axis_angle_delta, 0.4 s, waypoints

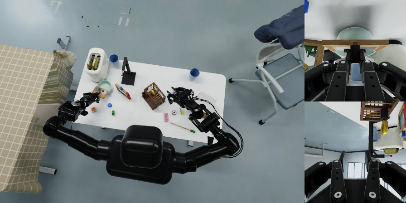R 434 -121 290, 61 59 -53, -72 70 -4, 38. L 394 421 97, 65 -18 -74, 27 96 0, 16. Camera 10 -71 1444, 28 5 -96, 14 -99 -1

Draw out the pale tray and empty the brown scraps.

right position: -0.1 -0.1 0.0; rotation: -0.45 0.89 -0.06 0.3; gripper: 3.8
left position: 1.9 -0.3 2.0; rotation: 0.33 0.94 -0.06 12.4; gripper: 0.2
